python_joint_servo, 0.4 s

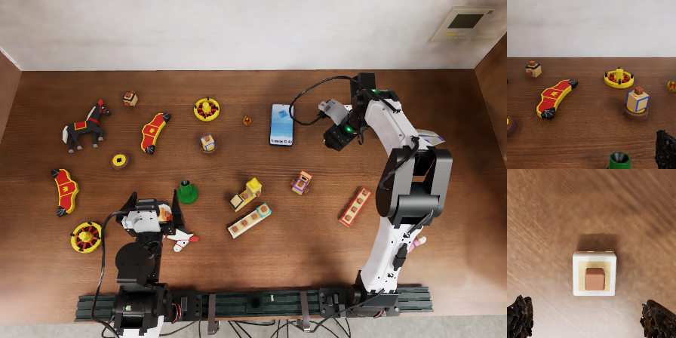R joints -2 124 98 -54 -8 -43, 458 -242 53, 18 13 -98, 66 -75 2, 63. L joints -2 1 1 -6 -4 1, 244 250 165, 99 3 -13, 3 -100 -3, 94. Camera 14 29 860, 39 -2 -92, -2 -100 1
right.servo_j([-0.040, 2.162, 1.708, -0.945, -0.135, -0.750])
right.gripper.move(0.063)
left.servo_j([-0.041, 0.022, 0.011, -0.110, -0.066, 0.015])
left.gripper.move(0.094)

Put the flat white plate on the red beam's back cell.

right.servo_j([-0.041, 2.166, 1.720, -0.942, -0.143, -0.759])
right.gripper.move(0.062)
